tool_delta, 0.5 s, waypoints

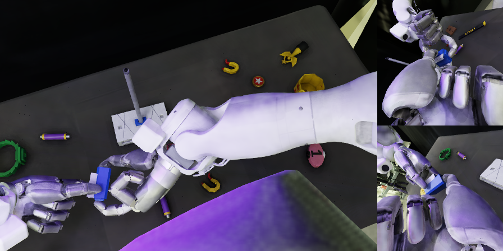R -168 646 145, -95 30 13, 10 -11 99, 54, tips -35 -64 204, -33 -129 202, -14 -76 99, 6 -79 90, 22 -88 79. L -180 654 126, 97 23 -7, -22 97 14, 50, tips -50 67 198, -46 126 199, -18 73 100, 1 74 93, 22 80 85. Camera 789, 0 93 38, 100 0 0

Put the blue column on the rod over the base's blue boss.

R500500500500500500458t500500500i500500500 L499499507500501500503t500500500i500500500r500500500
